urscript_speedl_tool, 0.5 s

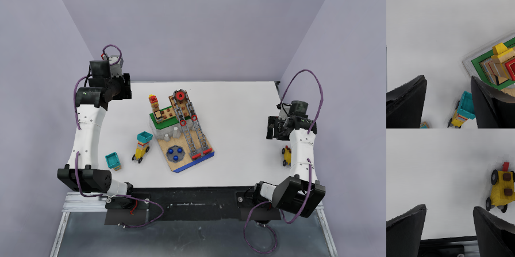R 389 779 425, 5 88 48, 100 -1 -8, 56. L -289 621 552, 1 60 80, 100 0 -1, 56. Camera 950, 1 86 51, 100 -1 0

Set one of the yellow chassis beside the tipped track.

speedl(in_tool([-0.045, 0.096, 0.026, -0.03, -0.15, 0.09]), a=5) # right
rq_move(98) # right
speedl(in_tool([0.000, 0.000, 0.000, 0.00, 0.00, 0.00]), a=5) # left
rq_move(98) # left
